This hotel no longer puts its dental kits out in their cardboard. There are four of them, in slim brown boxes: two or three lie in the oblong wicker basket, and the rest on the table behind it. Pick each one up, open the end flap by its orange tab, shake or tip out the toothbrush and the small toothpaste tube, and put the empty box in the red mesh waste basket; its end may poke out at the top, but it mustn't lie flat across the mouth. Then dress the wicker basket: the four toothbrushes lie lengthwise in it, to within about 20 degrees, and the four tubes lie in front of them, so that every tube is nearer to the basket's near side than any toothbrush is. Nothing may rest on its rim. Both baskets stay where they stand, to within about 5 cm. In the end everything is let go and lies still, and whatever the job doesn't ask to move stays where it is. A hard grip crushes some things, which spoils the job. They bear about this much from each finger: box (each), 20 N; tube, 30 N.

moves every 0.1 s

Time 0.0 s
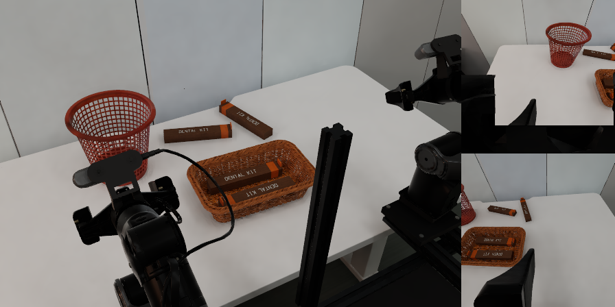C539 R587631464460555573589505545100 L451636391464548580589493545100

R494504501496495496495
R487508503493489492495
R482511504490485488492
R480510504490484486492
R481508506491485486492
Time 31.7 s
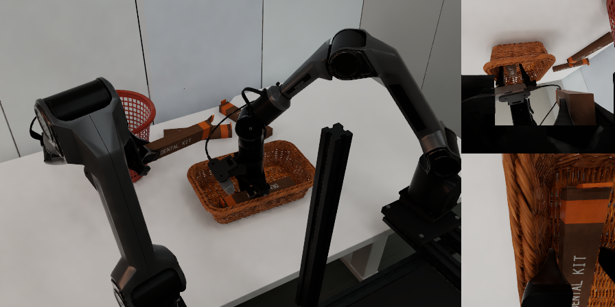C539 R507702458501600499460501592055 L453664456557556560438481576024

R502501501
R501501501
hold
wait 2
R500500500500499500495
R500500500500499500495
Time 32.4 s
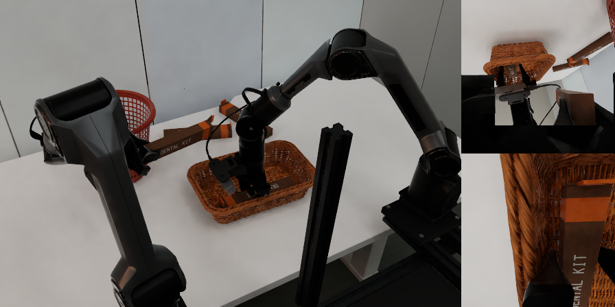C539 R507702459501600499460501592054 L453664456557556560438481576024

R500500500500499500492
R500500500500500500492
R500500500500500500492
R500500500500500500492
R500500500500500500492
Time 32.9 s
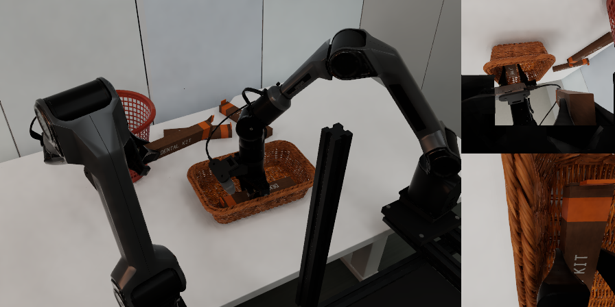C539 R507702459501600499459501591040 L453664456557556560438481576024

R500500500500500500492
R500500500500500500494
hold
hold
R500485500500500500495
R501470500500500500506
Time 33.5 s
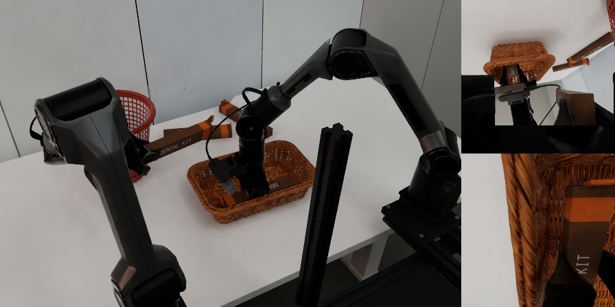C539 R507701459501600499459501591035 L453664456557556560438481576024

R500457500
R500462500
R499461501501499500500
R499457502502497499500
R498461502502496500500
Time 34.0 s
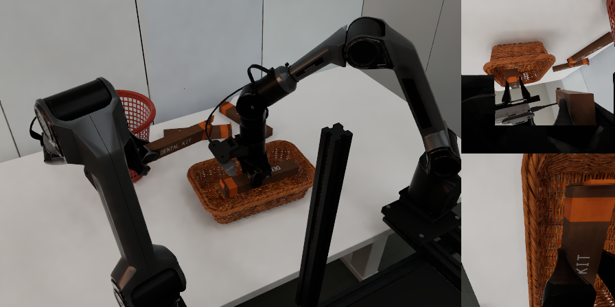C539 R508689459502600500459501591035 L454664456557556560438481576024

R499467506505492498500
R500474508508487496500
R501480511510483493500
R501483512512480492500
R501486513513479492500
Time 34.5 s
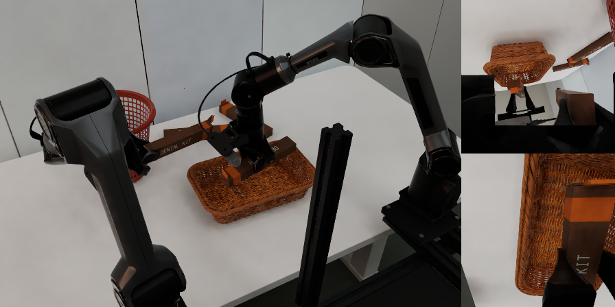C539 R508680463507599509444496583035 L454664456557556560438481576024

R502489513513479491500
R502491513513479490500
R502491514513479490500
R501491514513479490500
R501490514513479490500
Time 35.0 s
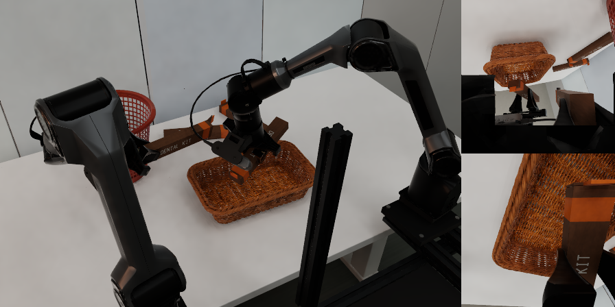C539 R510678469514594531420493560035 L453664456557556560438481576024

R501490514513479490500
R501490514513479491500
R502491514513479491500
R503492514513480490500
R502492513511483493500
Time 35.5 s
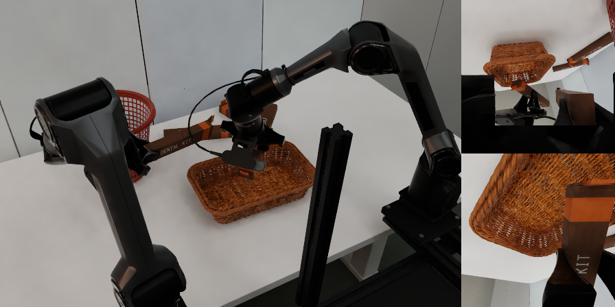C539 R511676475514586549406496534035 L454664456557556560438481576024

R501491512510486497500
R500492510506493503500
R499491508503499508500
R498491507500506514500
R498492507498512518500
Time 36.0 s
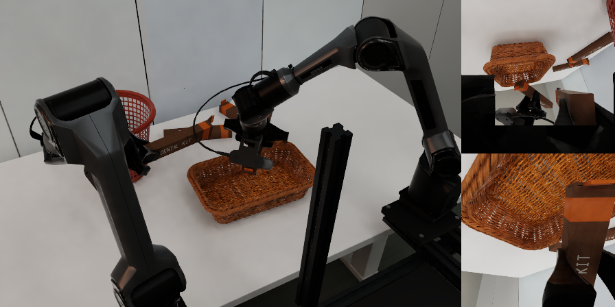C539 R512675478507584554405490528035 L454664456557556560438481576024

R498492508496515520500
R498492507495516521500
R499493506494517521500
R499493505493518521500
R499494505493518520500
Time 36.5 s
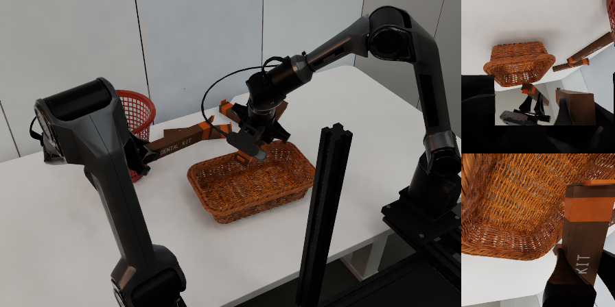C539 R512674481497588548416472547035 L454664456557556560438481576024

R498493505493518520500
R498493505493519520500
R497493505493519520500
R498493505493519520500
R498493505492519520500
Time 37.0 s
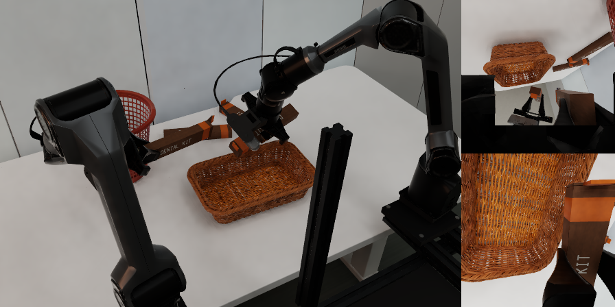C539 R513673484486590542441459570035 L454664456557556560438481576024

R498492505492519520500
R497492506492519520500
R497492506492519519500
R497492506492520519500
R497492506492520519500
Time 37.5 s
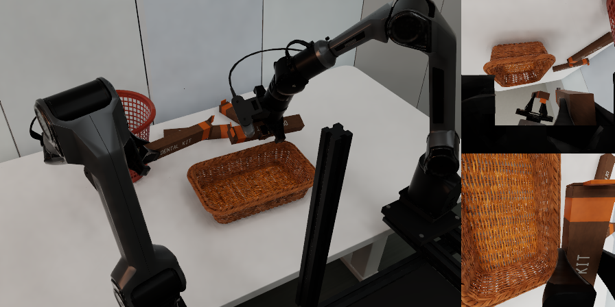C539 R513672486476590537471457585035 L454664456557556560438481576024

R497491506491520519500
R497491506491519519500
R497491506491519519500
R497491506491520519500
R497491506491520519500
